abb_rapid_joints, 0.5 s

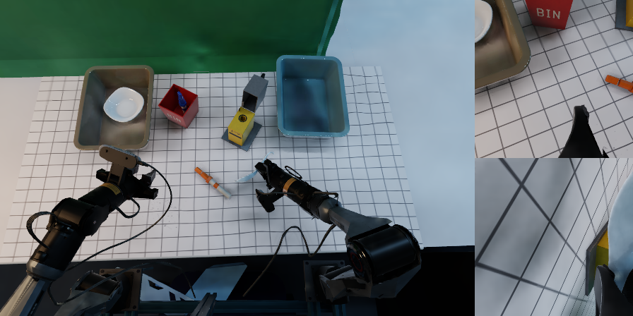R joints 15 97 -27 -36 -34 -75, 323 -119 56, 61 54 -57, 39 42 82, 11. L joints -19 60 -48 -2 41 3, 274 189 206, 59 -24 -77, -37 -93 0, 42. Camera 73 -32 878, 33 -2 -94, -3 -100 1
T_ROB_R: MoveAbsJ [14.6,96.5,-27.1,-36.4,-33.5,-75.5], vmax, fine, tool0;
T_ROB_R: g_MoveTo 11.2;
T_ROB_L: MoveAbsJ [-19.3,59.9,-47.7,-2.3,41.2,2.7], vmax, fine, tool0;
T_ROB_L: g_MoveTo 41.5;

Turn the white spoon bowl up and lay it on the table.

T_ROB_R: MoveAbsJ [10.0,97.9,-24.2,-38.2,-37.4,-79.1], vmax, fine, tool0;
T_ROB_R: g_MoveTo 0.0;
T_ROB_L: g_MoveTo 42.0;
